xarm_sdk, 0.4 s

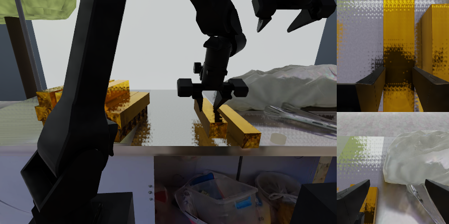R 352 -229 290, 77 -2 -64, -2 -100 0, 86. L 317 -41 66, 34 -1 -94, -4 -100 -1, 35. Camera -177 107 231, 94 -6 -33, -6 -100 0
right.set_servo_cartesian([352.5, -229.4, 290.4, -180.0, -50.4, -1.3])
right.set_gripper_position(847)
left.set_servo_cartesian([317.3, -40.6, 65.9, -179.5, -19.7, -2.7])
left.set_gripper_position(342)

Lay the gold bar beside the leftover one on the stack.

right.set_servo_cartesian([352.4, -229.4, 290.5, -180.1, -50.5, -1.3])
left.set_servo_cartesian([317.5, -40.9, 89.9, -179.8, -19.9, -2.6])
left.set_gripper_position(313)
